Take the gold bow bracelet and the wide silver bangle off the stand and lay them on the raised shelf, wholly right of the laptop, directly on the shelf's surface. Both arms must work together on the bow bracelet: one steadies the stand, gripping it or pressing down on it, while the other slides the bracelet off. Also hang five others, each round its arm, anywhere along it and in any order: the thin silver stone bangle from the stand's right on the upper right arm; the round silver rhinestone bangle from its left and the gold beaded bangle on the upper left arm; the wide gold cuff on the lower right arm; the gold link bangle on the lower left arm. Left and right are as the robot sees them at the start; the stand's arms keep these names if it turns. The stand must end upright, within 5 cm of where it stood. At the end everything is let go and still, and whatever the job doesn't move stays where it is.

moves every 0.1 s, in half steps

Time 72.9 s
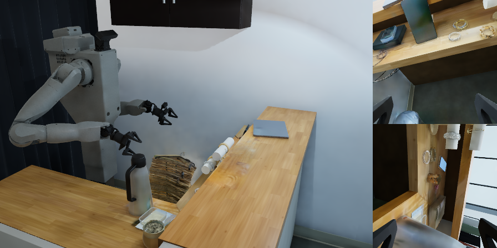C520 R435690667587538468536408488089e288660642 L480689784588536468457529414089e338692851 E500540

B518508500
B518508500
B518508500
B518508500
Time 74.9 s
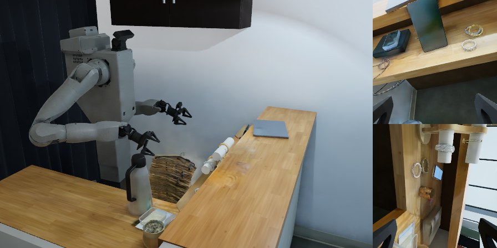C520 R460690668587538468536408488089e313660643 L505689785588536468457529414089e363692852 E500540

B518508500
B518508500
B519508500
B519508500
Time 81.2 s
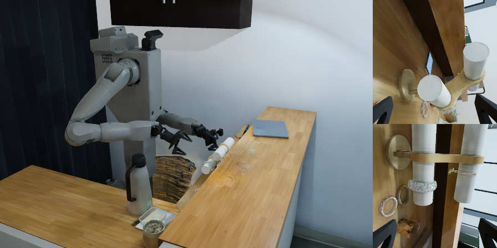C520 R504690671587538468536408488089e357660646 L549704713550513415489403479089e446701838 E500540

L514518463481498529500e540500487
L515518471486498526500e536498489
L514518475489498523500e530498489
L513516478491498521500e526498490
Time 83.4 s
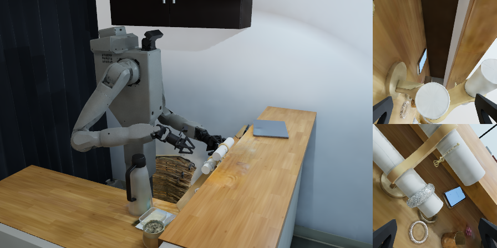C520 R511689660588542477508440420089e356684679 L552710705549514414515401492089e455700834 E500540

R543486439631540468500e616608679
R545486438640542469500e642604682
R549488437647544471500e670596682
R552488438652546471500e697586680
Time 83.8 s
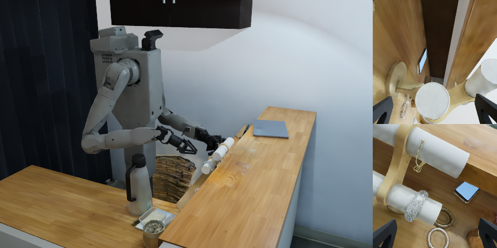C520 R515688652588543481490478403089e367694694 L552710705549514414515401492089e455700834 E500540

R557488442658548471500e726574683
R561488445662548472500e694554615
R565490450667548474500e668536561
R566494454666546477500e657524531
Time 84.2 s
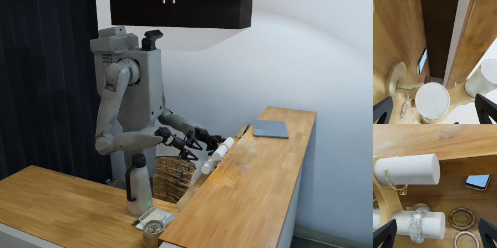C520 R520687644589543485471530409089e383700705 L552710705549514414515401492089e455700834 E500540

R568498458666542481500e653516516
R566502454670544486500e671510524
R570506459674542491500e689506532
R575510468678542491500e694500528
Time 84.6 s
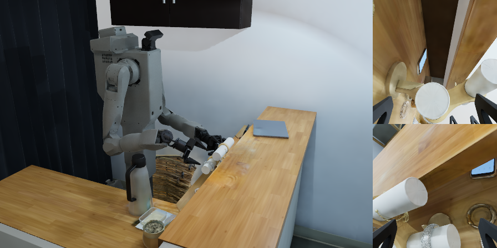C520 R524688637589543487459566437089e395701706 L552710705549514414515401492089e455700834 E500540

R576512476673538493500e678494513
R577514484667534495500e657490497
R570514493652528497500e618488473
R565514502637522500500e577486448
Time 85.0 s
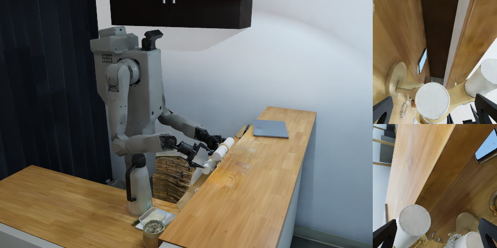C520 R530689632590544494456588482089e407701706 L552710705549514414515401492089e455700834 E500540

R552512508611514501500e543488439
R538510509584508503500e519488435
R522504502553502504500e506490449
R510500498520500503500e501494470
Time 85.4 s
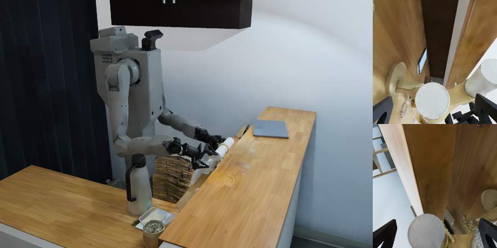C520 R535691632590544508456587522089e411700699 L552710705549514414515401492089e455700834 E500540

R502500495
hold
hold
hold
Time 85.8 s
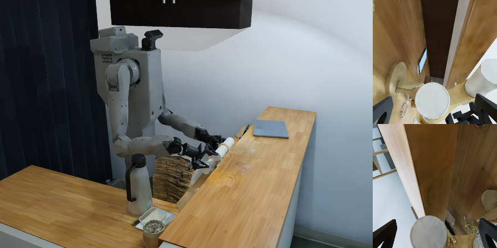C520 R535690632589544508455586523089e411700698 L552710705549514414515401492089e455700834 E500540

hold
R513502517 L497502486500500500486
R525504533 L496502472500500500486
R533504549e489500493 L493502464500500500494
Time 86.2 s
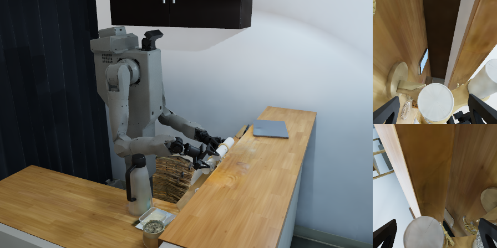C520 R539692636589545508455586523089e412700699 L552711703549515414515402492074e455700833 E500540

R537500553e485500488 L491498459
R528498545 L494498460
R521502535 L494500462
R528502547e496500501 L495500463
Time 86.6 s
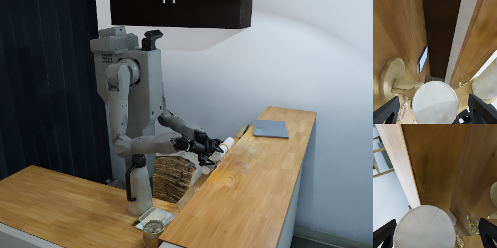C520 R545692646589545507455586523089e411700699 L551711695549515414516402492075e456701827 E500540

R535500560e497500499 L494500462
R526498546 L495500470
R516498526 L496498478
R513498519 L500498489
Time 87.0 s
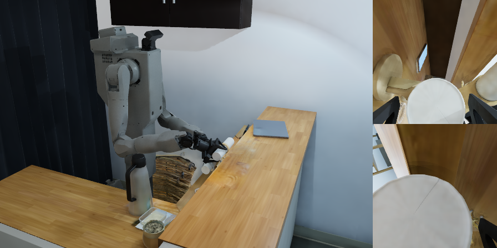C520 R550693654589545508454586523089e411700700 L549711690548515414516402492075e456701823 E500540

R511498519e492498484 L500500496
R506498511e490498480
R499498496
R496496489
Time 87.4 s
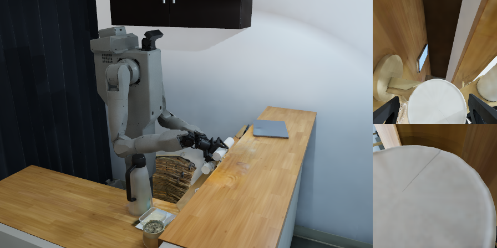C520 R552692657589545509455586523089e410700699 L550712690548515414516402492075e456701823 E500540

R499498496
hold
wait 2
R497496493 L500502500500500500495
R494494489 L500502500500500500495
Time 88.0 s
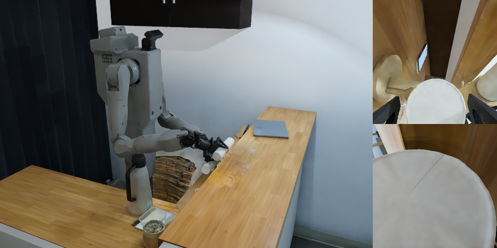C520 R551692657589544508455586523089e410700698 L550712690549515414515402492072e456701822 E500540

R491492488 L500504500500500500491
R495496493e491498482 L500502500500500500491
Re492498484 L500502500500500500491
L500502500500500500491
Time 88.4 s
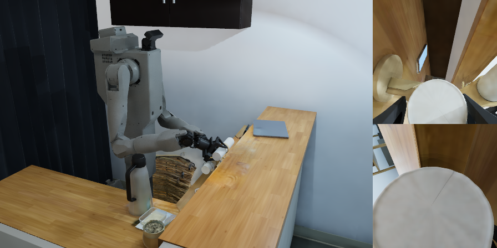C520 R550690654589544507455586523089e409699696 L550712690549515414515402492058e456701822 E500540

R500504504 L500502500500500500491
R500504506 L500500500500500500491
R502504506 L500502500500500500491
R501502504 L500504500500500500491
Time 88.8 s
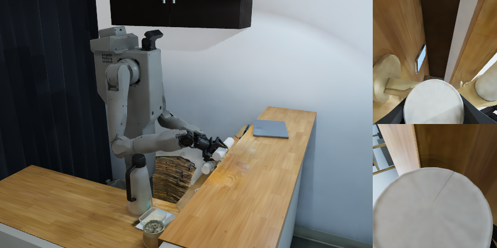C520 R550690654589544508455586522089e409699695 L550711690549514414515401493050e456701822 E500540

L500504500500500500495
R501502504502500499495 L500504500500500500495
R501502504502500499495 L500502500500500500495
R501502504500500500491 L500502500500500500506
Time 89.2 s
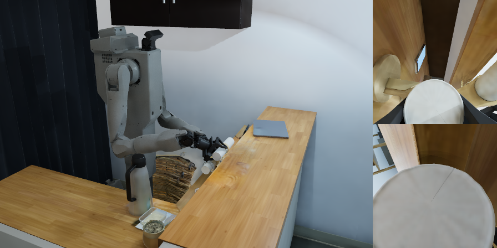C520 R551690655589544508455586523083e409699696 L550711690549513414515401493050e456701822 E500540

R501502502500500500491
R500500500500500500491
R499500498500500500491
R499500498500500500491
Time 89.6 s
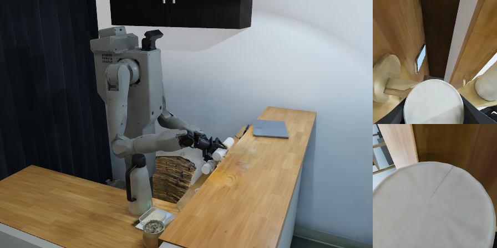C520 R551690655589544508455586523073e409699696 L550711690549513414515401493050e456701822 E500540

R499500498500500500491
R500500500500500500495
R491502482500500500495
R482500464500500500495
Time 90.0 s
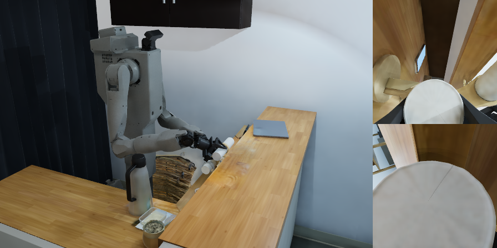C520 R550690654590544509456586524073e409699695 L550711690549513414515401493050e456701822 E500540

R476500451500500500505
R475502445
R477504449
R477502451e482492464
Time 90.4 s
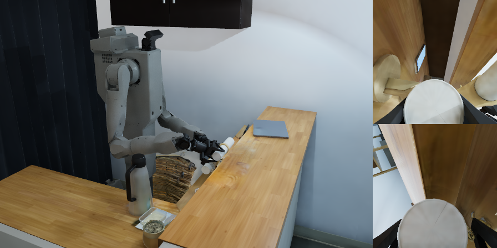C520 R546690645590543509456586524073e407698691 L550711690549513414515401493050e456701822 E500540

R475500450e482490464
R473502446
R476494451496500501500
R477488462496498500500
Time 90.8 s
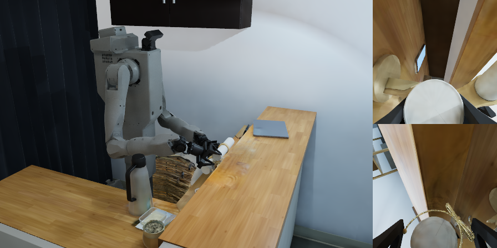C520 R541690635590544508456587523073e404697685 L550711690549513414515401493050e456701822 E500540

R487458471478494498500
R496434478460490496500
R513424484447486494500
R528434494443482496500
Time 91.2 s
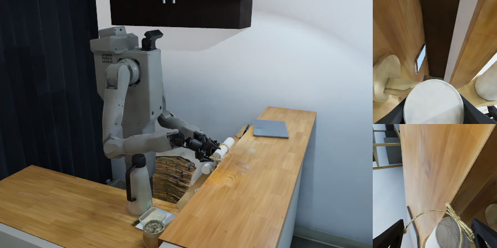C520 R541680631590544502456590496073e401693676 L550711690549513414515401493050e456701822 E500540

R537450495441484501500
R538460492441484503500e506460423
R542468493442484505500e510458424
R545476488440484505500
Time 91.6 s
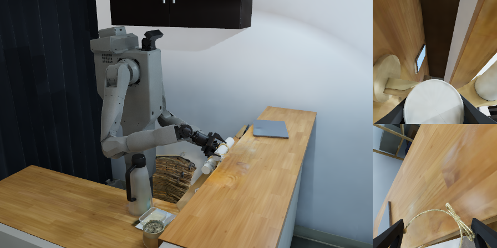C520 R549674632589545495458579455073e403687664 L550711690549513414515401493050e456701822 E500540

R548482484441484507500
R551492487444484510500
R553498487444484510500
R556500484442484511500
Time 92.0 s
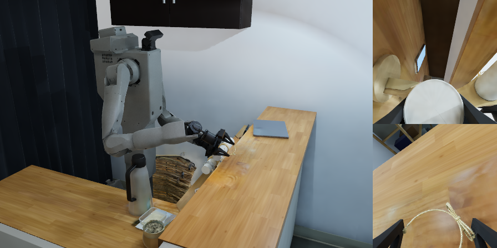C520 R560676632587547487461550423073e409679653 L550711690549513414515401493050e456701822 E500540

R558508483445484514500
R561512481448484515500
R561516480452484514500
R558520478457486512500
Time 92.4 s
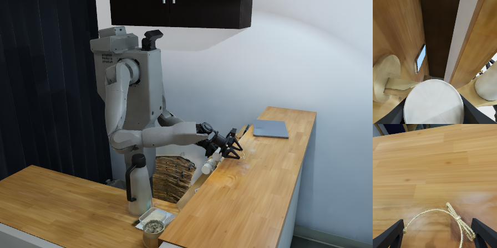C520 R572682631584551481469516406073e419672646 L550711690549513414515401493050e456701822 E500540

R549524477469490509500
R544526480477494506500
R530518484486498503500
R522512490494498500500
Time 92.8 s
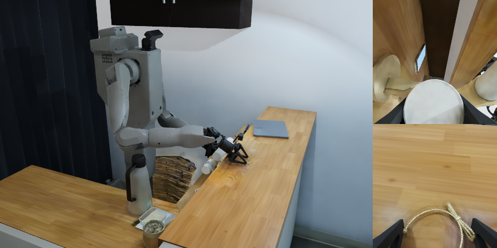C520 R578688628582552477472501404073e425668645 L550711690549513414515401493050e456701822 E500540

R512504498
R504502499
hold
hold
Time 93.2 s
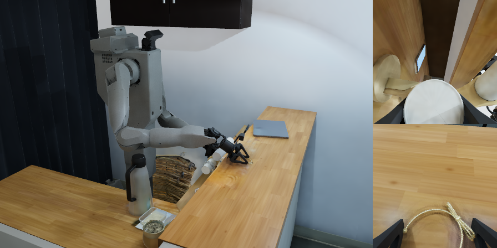C520 R579688628583551477473500404073e426668645 L550711690549513414515401493050e456701822 E500540

R501502497498500501517
R501502497498500501517
R500504500500500500511
R502498499
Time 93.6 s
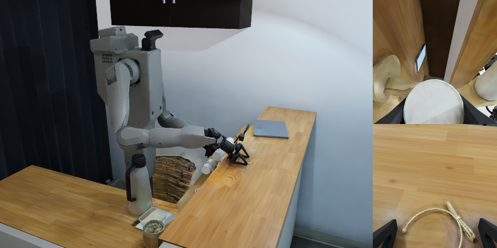C520 R579688628583552477473500404088e426668645 L550711690549513414515401493050e456701822 E500540

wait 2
R488476502
R477454506
R446436509509504495500
R418434497517508489500
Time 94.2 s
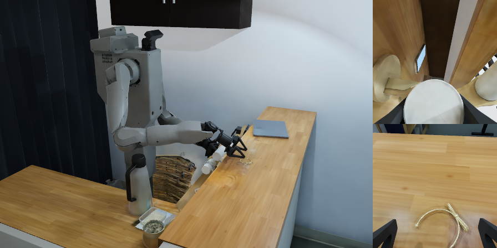C520 R574677630584549478472506404088e421668643 L550711690549513414515401493050e456701822 E500540

R388468492533512486500
R397504498536512487500
R410516499532510488500e402522513
R417522505536508487500e407526520
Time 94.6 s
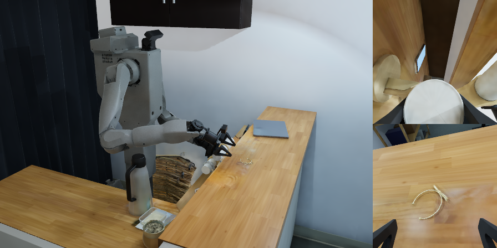C520 R558674627587546481467527410088e405671643 L550711690549513414515401493050e456701822 E500540

R429520505531508486500e420522521
R431522498533510486500e422524527
R441524503528506490500
R443536506534506489500
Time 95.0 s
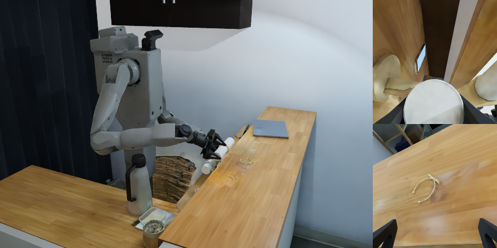C520 R546675626590540485465549420088e391674648 L550711690549513414515401493050e456701822 E500540

R458532507529504491500
R452540507533506490500
R462530508526504490500
R453540507536506487500
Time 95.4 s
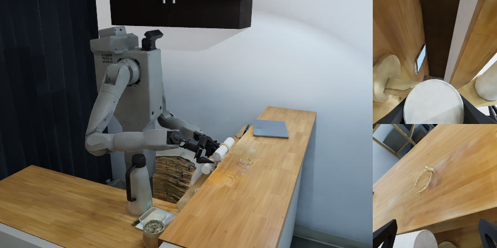C520 R538680627593534491468568434088e382679655 L550711690549513414515401493050e456701822 E500540

R445558512550504486500
R443576513558506485500
R447592518560504488500e464546588
R461594527560502488500e481546586
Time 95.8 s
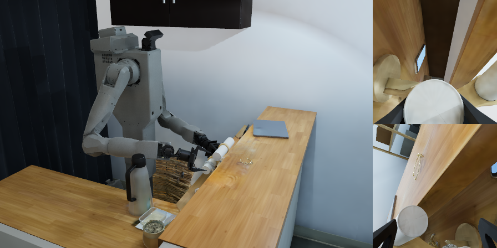C520 R529692629597525500477591466088e375686668 L550711690549513414515401493050e456701822 E500540

R470592535562500488500
R485594546559498491500
R497594556555496492500
R518560570535498496500
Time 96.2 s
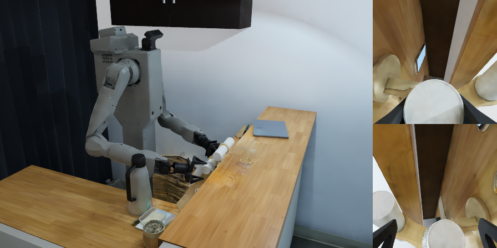C520 R526710638598517509483598503089e375692681 L550711690549513414515401493050e456701822 E500540

R532532586517498500500e526530563
R537498576506500498500e523524551
R536486561
R521492539
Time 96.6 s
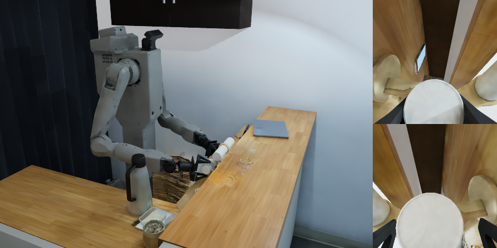C520 R532713654598516511483598509089e379696690 L550711690549513414515401493050e456701822 E500540

R514494525
R506498511
R503496503
R502496499
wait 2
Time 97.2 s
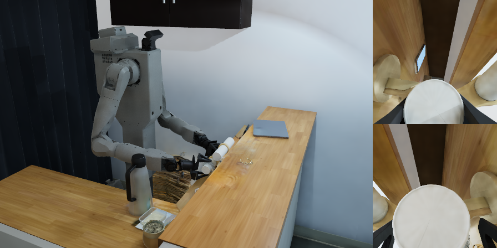C520 R533712655598516511483598509089e380697691 L550711690549513414515401493050e456701822 E500540

R506496504499500498471
R509496507499500498471
R510498509500500500484
R507500506500500500493
